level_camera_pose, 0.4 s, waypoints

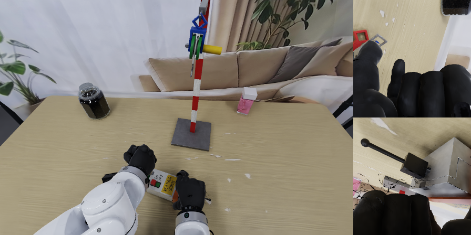R 32 586 194, -28 89 36, -33 26 -91, 75, tips -18 -83 212, 2 -189 207, -4 -128 129, 4 -129 100, 23 -132 101. L -144 504 246, -46 87 17, 35 0 94, 30, tips -17 140 196, -5 172 188, -21 139 96, -6 135 87, 10 128 81. Camera 621, -1 74 68, 100 1 0
R508647298472589536467526409075t500500500i500500500m500500500r500500500l500500500 L464626311454587517535500594030t500500500i500500500m500500500r500500500l500500500

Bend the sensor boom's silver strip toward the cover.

R508647298472589536467526409032i499499500 L464626311453586518535500594034
